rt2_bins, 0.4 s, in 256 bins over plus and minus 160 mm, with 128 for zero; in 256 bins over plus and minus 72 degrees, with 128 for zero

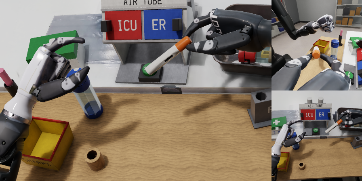R 498 -79 202, -43 89 -15, 90 43 -5, 15, tips 8 95 165, 8 135 174, -5 102 119, -25 104 120, -43 106 119. L 449 93 220, 34 -94 2, 82 31 47, 42, tips -17 83 166, -18 147 177, -2 100 118, 18 103 120, 36 106 119. Camera 18 -210 693, 58 31 -76, 22 -95 -22

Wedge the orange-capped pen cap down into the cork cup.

0 123 175 136 172 151 132 255 128 128 128 128 128 128 128 128 128 128 128 128 128 128 128 128 128 128 128 128 128 149 128 128 128 128 128 128 128 128 128 128 128 128 128 128 128
